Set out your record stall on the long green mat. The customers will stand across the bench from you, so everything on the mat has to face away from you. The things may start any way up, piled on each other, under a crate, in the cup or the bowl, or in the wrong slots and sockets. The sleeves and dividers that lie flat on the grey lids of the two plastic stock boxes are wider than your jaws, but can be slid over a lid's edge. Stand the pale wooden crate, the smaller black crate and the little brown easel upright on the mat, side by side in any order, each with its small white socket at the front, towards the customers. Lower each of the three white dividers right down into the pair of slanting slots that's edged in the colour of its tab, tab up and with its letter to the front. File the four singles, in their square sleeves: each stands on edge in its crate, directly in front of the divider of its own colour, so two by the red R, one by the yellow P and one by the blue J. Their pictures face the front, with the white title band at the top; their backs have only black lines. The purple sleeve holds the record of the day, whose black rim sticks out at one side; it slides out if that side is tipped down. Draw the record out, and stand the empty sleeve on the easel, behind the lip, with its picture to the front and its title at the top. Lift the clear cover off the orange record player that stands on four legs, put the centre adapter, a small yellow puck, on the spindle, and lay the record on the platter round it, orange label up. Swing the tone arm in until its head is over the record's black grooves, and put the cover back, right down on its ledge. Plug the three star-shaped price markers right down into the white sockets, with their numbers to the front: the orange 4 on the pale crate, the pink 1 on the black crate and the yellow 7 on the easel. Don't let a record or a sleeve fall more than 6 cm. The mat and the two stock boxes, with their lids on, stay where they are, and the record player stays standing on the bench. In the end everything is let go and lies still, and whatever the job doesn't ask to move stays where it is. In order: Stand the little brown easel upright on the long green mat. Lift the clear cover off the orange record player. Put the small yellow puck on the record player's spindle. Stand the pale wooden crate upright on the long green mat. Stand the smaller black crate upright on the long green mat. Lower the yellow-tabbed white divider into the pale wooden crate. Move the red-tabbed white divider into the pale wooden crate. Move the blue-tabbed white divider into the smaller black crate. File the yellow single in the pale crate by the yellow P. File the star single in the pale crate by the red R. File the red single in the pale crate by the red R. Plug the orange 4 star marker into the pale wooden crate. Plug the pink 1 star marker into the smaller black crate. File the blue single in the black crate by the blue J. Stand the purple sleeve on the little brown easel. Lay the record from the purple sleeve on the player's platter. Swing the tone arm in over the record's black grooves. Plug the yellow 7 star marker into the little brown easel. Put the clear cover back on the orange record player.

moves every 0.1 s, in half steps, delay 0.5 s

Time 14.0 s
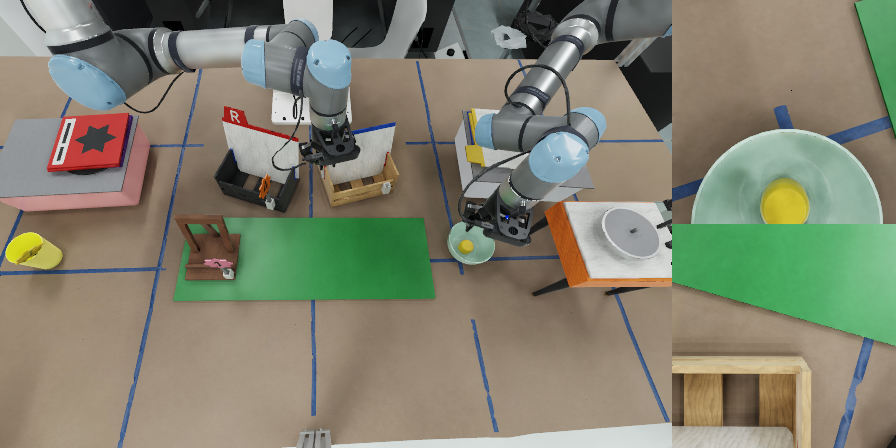C565 R498669370499600503404500471031 L595681330500600499404500529049

R498574502 L488586463
R498572502 L489588471
R498566502 L493582480
R498550502 L495560488
R498534502 L498538494
R498520502500500500470 L498520498500500500460
R498510502500500500470 L498506498500500500460
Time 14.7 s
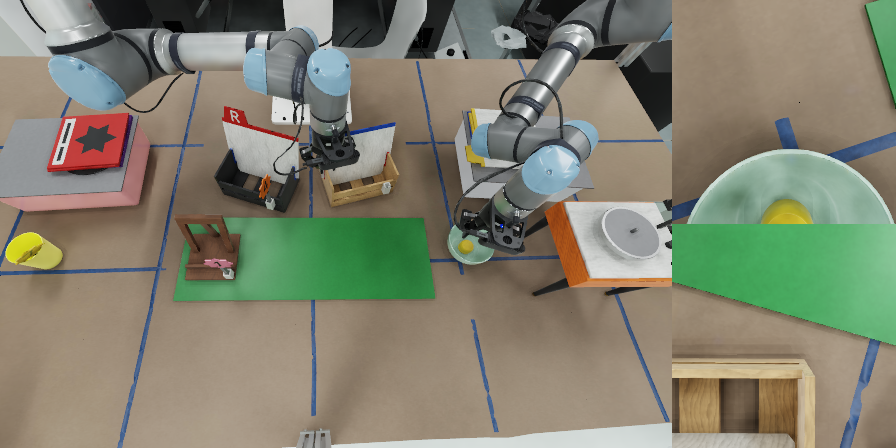C565 R498675370500600503404501471031 L594689326500600499404500529049

R498506502500500500470 L498502500500500500460
hold
R498502500500500500483 L498500500500500500463
R500502500500500500493 L500500500500500500464
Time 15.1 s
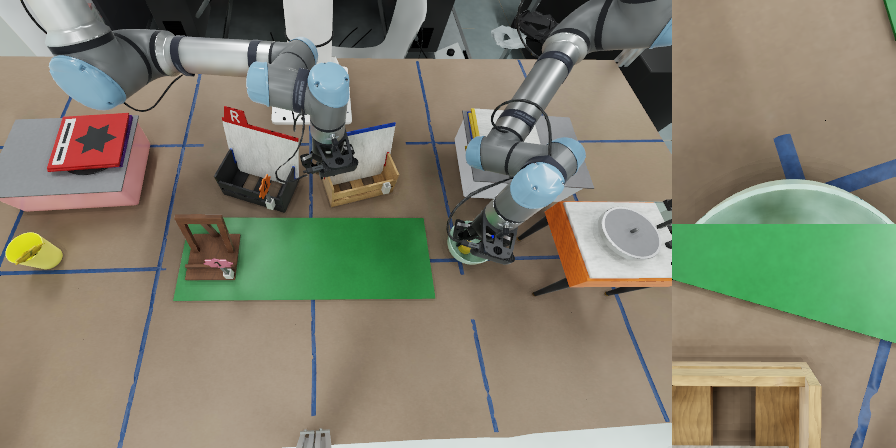C565 R498680370500600503404501471031 L593696325500600499404500529049

R500502500500500500493 L500500500500500500464
R500502500500500500493
R498478500 L500476500
R498454500 L500452500
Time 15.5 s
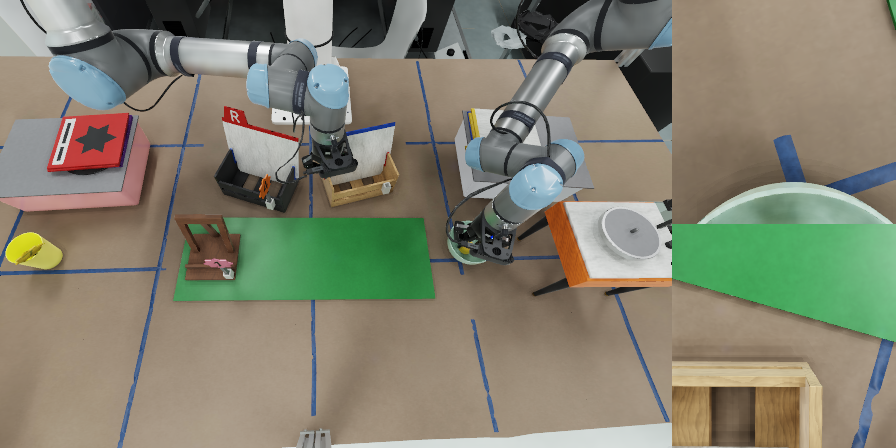C565 R498681370500600503404501471007 L593696325500600499404500529037

R505444482500504502493 L500420500
R514438463500506500493 L504396498
R534452418500512500493 L524374495
R548468382500516500493 L540360494
R562486343500522500493 L569344489
R571494317500526500493 L589332488
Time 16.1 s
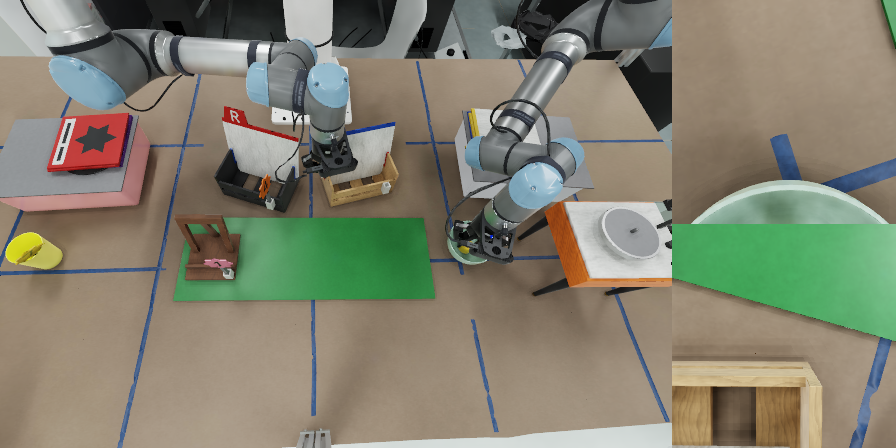C565 R498679371499600503404500471007 L593693325500600500404500529037

R578498299500528498493 L607324485
R580500290500530498493 L619320484
R576500299498528498493 L629322482
R571498313498526500493 L637326482
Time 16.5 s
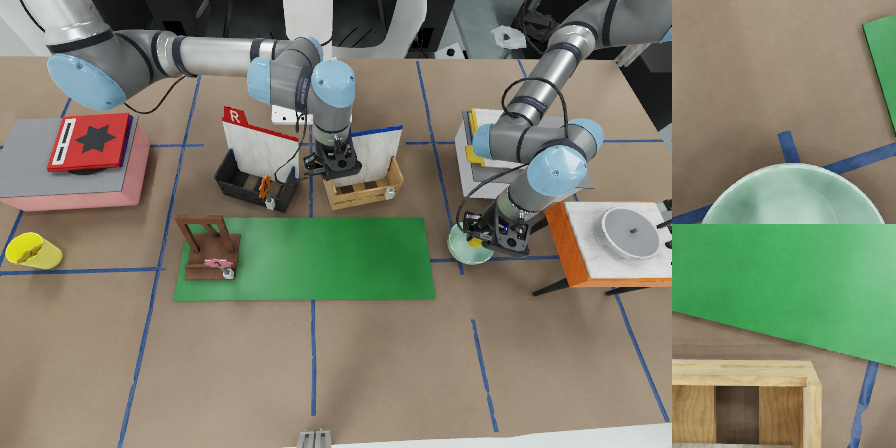C565 R502674361499600504403500476007 L596678324500600500404500529037

R557496349498522500493 L649334481
R546494380500518500493 L657342479
R532492419500512500493 L669360478
R520492449500506498493 L679374476
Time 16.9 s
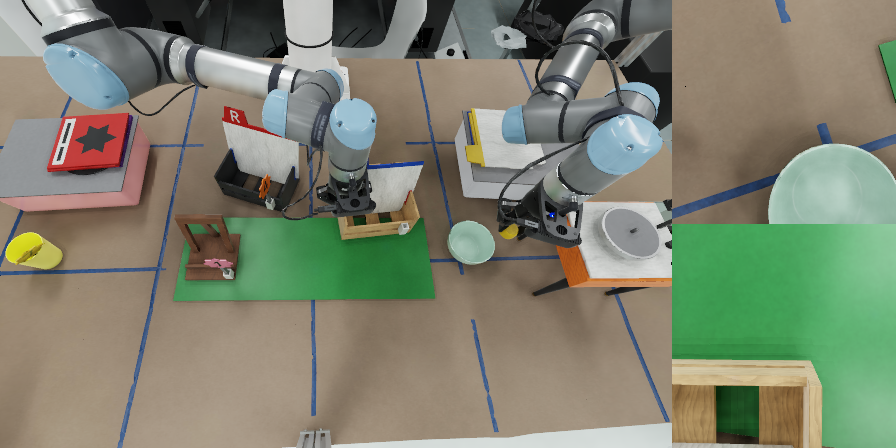C565 R511675337500600504401500487007 L608658322500600500404500529037

R511492471 L671402476
R507492484 L667428476
R506492490 L637454480
R504492494 L613470483
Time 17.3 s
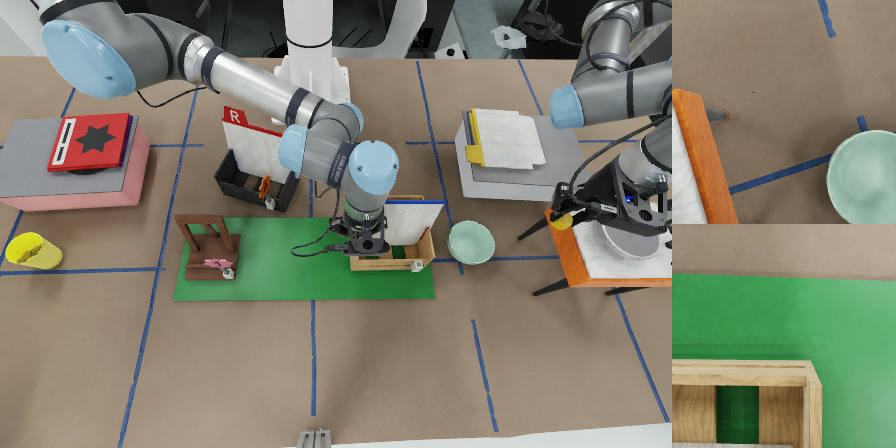C565 R517676320500600503400500496008 L626639320500600500404500529037

R504492496 L577482490
R504494498 L548490492
R502496500 L526494495
L514496499
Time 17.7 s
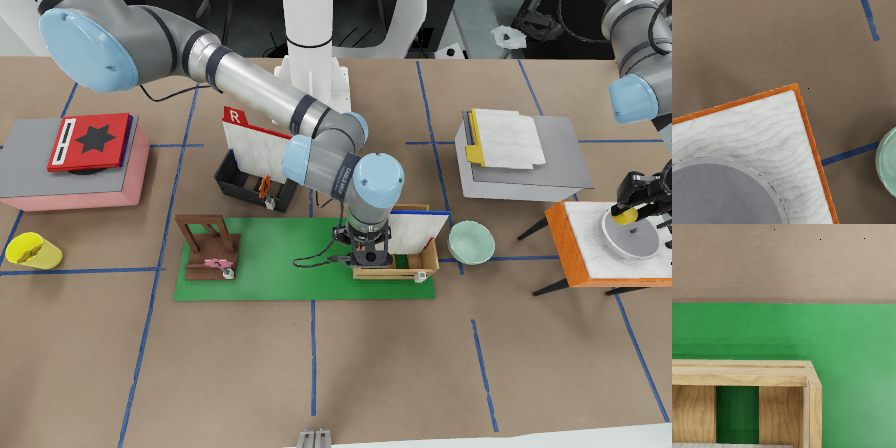C565 R518676317500600503400500497008 L646628317500600500404500529037

L508496498
L504496498
L502496500
L502498500
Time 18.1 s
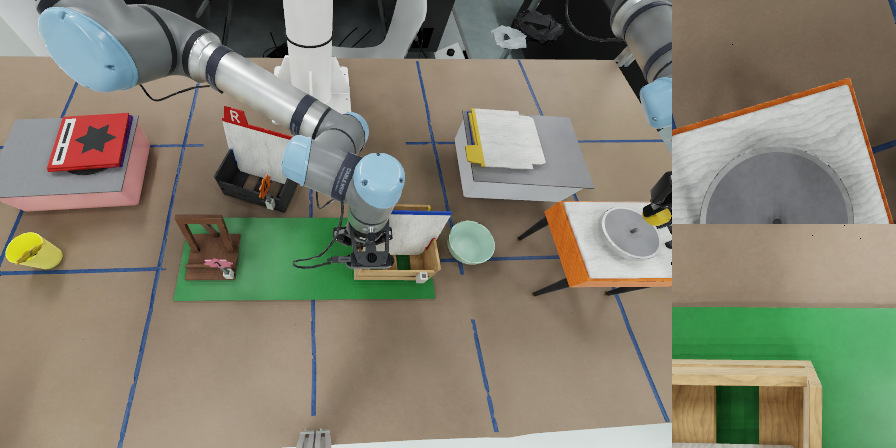C565 R519675316501600503400501497008 L655626316500600500404500529037

hold
R498504500
R498504500
R498504500
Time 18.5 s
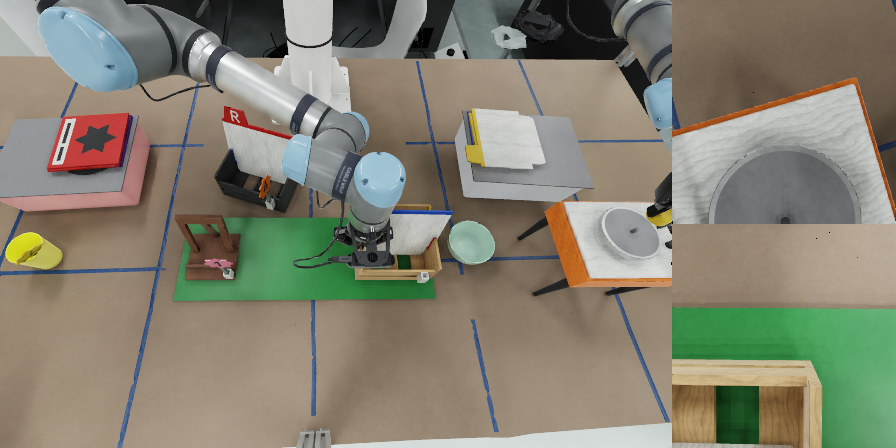C565 R519675316501600503400501497008 L656626316500600500404500529037

R498504500
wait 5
R502512502500500496493 L496514494
R502526502502500492493 L494526490
R502532502502500492493 L495538488
R502534502502500494493 L497548488
R500524502 L496548490
R500516502 L498548494
R500508502 L500536496
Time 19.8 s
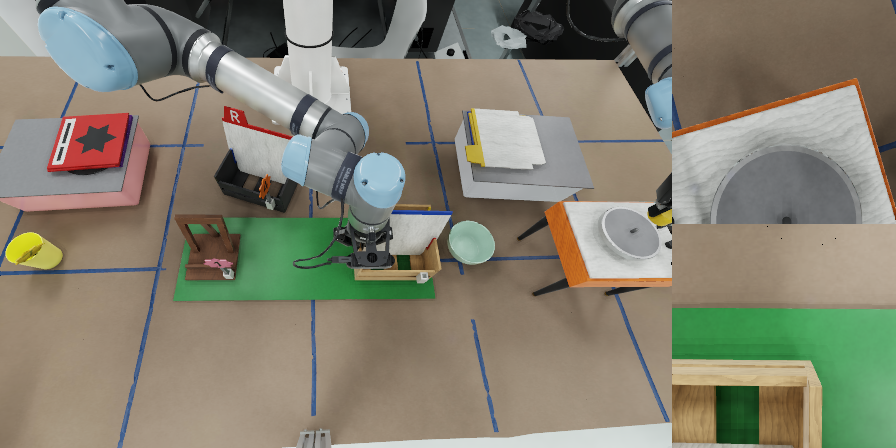C565 R519675316501600503400501497008 L655626315500600499404500529037

R500504502 L500524498
L502514500
L502508500
L502506500
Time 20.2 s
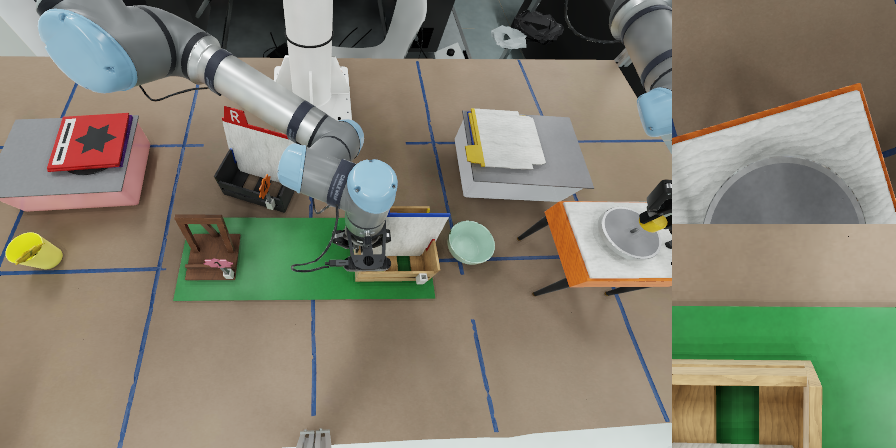C565 R519679316504600504400504497008 L655631314500600499404500529037

L502504500
hold
hold
hold
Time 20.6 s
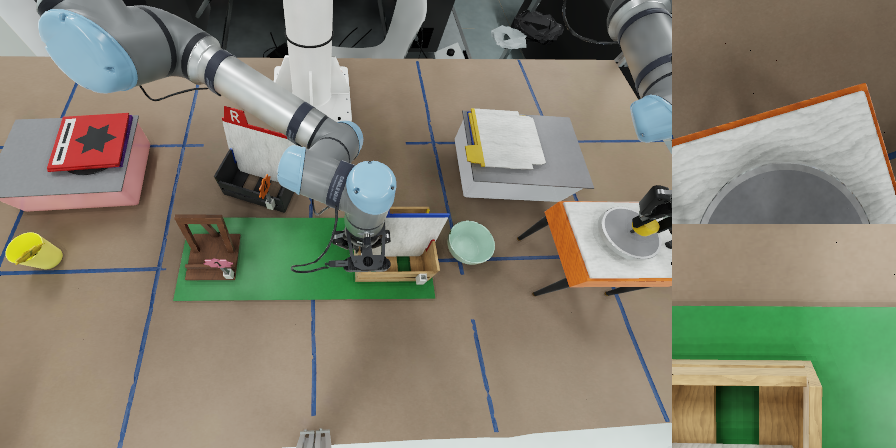C565 R519679316504600504400504497007 L655634314500600499404500529037

L500502500
L500504500
L500506500
L500506500
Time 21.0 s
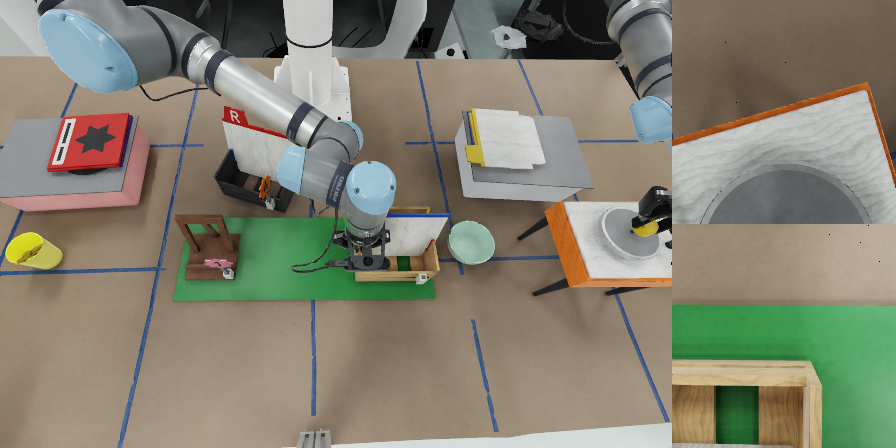C565 R519680316504600504400504497007 L655634314500600499404500529037

L500506500
L500506500
L500506500
L500506500
L500508500
L500506500
L500506500
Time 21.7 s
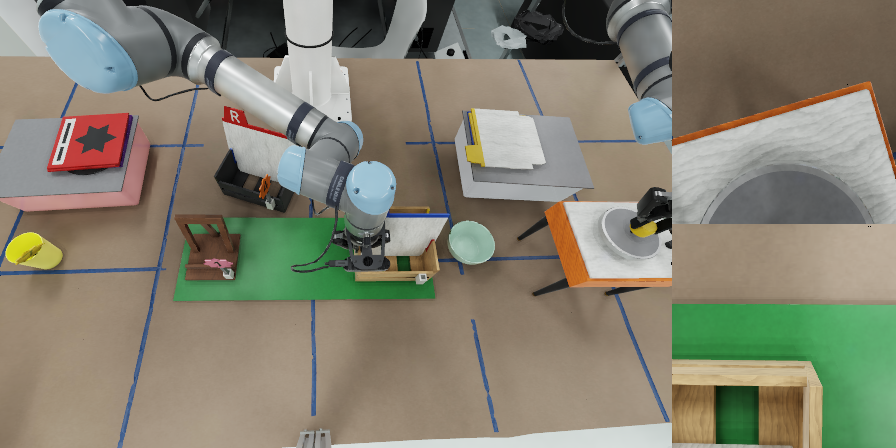C565 R519680316504600504400504497007 L655635314500600499404500529037

L500506500
L500508500
L500508500
L500508500
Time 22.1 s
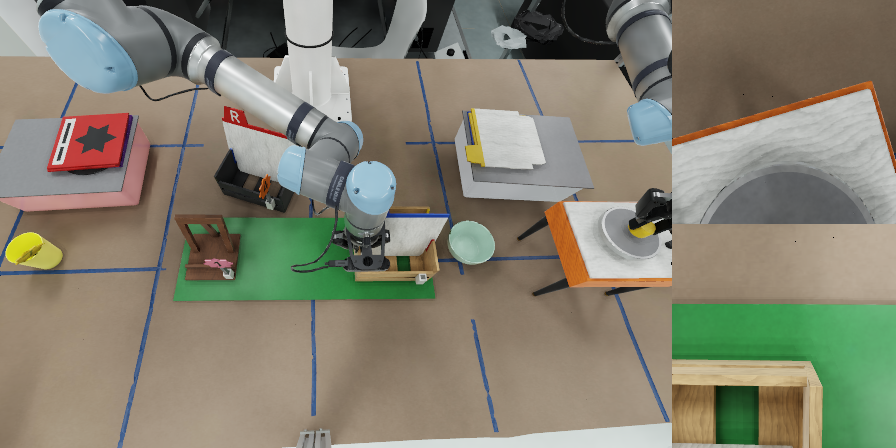C565 R519680316504600504400504497007 L655636314500600499404500529037

L500506500
L500506500
L500508500
L500508500
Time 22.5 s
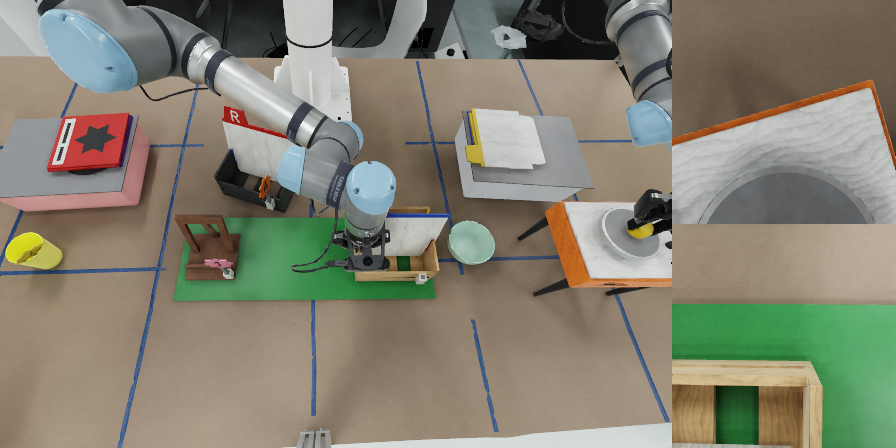C565 R519680316504600504400504497007 L655637314500600499404500529037

L500506500
L500504500
hold
hold
